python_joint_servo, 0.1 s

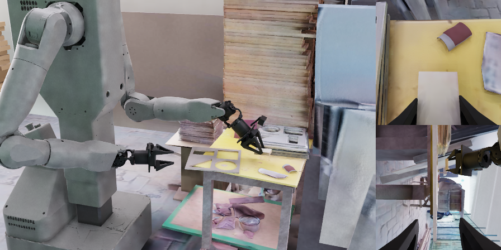R joints 10 -33 56 103 65 -37 -24, 368 0 588, 94 33 -2, 2 0 100, 44. L joints 14 0 -13 -84 11 51 -12, 710 105 622, 72 -5 -69, -8 -100 -1, 42. Torso joints -480. Base. Camera 904 -1495 1307, -28 90 -34, 95 30 0
right.servo_j([0.169, -0.577, 0.982, 1.800, 1.129, -0.644, -0.420])
right.gripper.move(0.044)
left.servo_j([0.240, 0.009, -0.222, -1.472, 0.191, 0.889, -0.211])
left.gripper.move(0.042)
torso.move(-0.480)
base.move(0.000, 0.000, 0.000)

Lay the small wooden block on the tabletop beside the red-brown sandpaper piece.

right.gripper.move(0.045)
left.servo_j([0.340, 0.000, -0.253, -1.307, 0.225, 0.901, -0.241])
left.gripper.move(0.000)
